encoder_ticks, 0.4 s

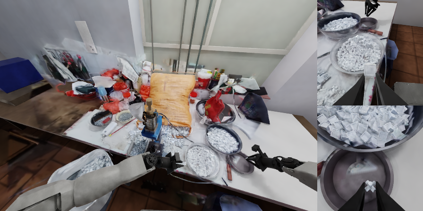R joints -25 -84 72 86 -63 -6 19, 439 -564 74, 47 28 -84, 51 -86 0, 19. L joints 27 45 -72 -106 30 8 23, 374 -73 146, 8 -90 -42, -100 -9 0, 19. Torso joints -305. Base. Camera 159 58 833, 74 2 -67, 2 -100 -1
1761,1092,2870,3026,1332,1978,2260,19,2353,2555,1224,838,2384,2139,2305,19,-305,0,0,2048

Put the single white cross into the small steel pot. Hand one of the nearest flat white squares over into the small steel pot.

1761,1092,2870,3026,1332,1978,2260,0,2353,2554,1222,840,2382,2139,2304,0,-305,0,0,2048
